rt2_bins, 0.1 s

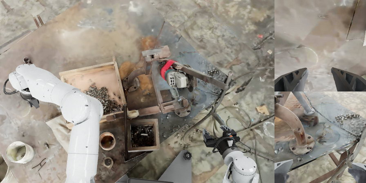R 350 -297 166, 77 25 -59, 28 -96 -4, 79. L 394 573 152, -9 26 -96, -76 -64 -11, 31. Camera 64 46 1267, 37 2 -93, 11 -99 2

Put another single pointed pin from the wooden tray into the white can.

0 128 128 128 128 128 128 0 157 99 118 132 131 98 152
